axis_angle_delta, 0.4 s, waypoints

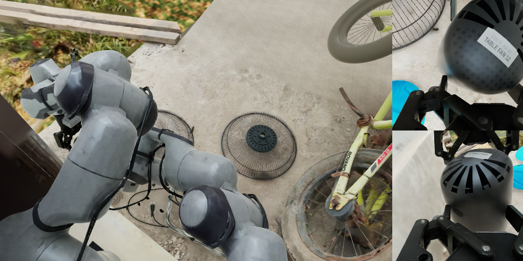R 279 523 102, -18 89 -41, 94 4 -34, 86. L 281 611 99, -21 -36 -91, -96 -9 26, 88. Camera 96 -53 1141, 41 29 -87, 58 -82 0

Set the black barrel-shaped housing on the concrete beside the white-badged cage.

right position: 0.0 0.7 -0.2; rotation: 0.75 -0.53 0.39 2.5; gripper: 8.5
left position: -0.1 -0.6 -1.4; rotation: -0.97 -0.22 0.10 3.5; gripper: 8.8
